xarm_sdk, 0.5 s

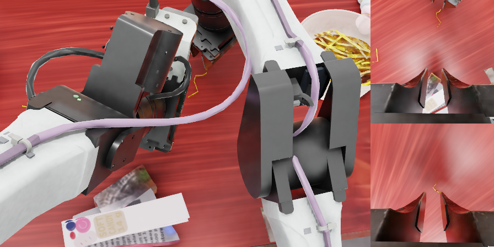R 529 -87 53, 29 -22 -93, -77 -63 -9, 28. L 373 -8 111, 68 -27 -68, -36 -93 1, 28. Camera -1 2 690, 53 -7 -84, -3 -100 6
right.set_servo_cartesian([528.6, -86.8, 52.7, -174.3, -20.5, -52.5])
right.set_gripper_position(277)
left.set_servo_cartesian([373.3, -8.2, 111.0, 179.4, -46.8, -20.8])
left.set_gripper_position(278)

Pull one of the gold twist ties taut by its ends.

right.set_servo_cartesian([532.8, -94.3, 34.9, -174.9, -20.2, -55.9])
right.set_gripper_position(278)
left.set_servo_cartesian([373.4, -8.1, 111.0, 179.5, -46.7, -20.9])
left.set_gripper_position(275)
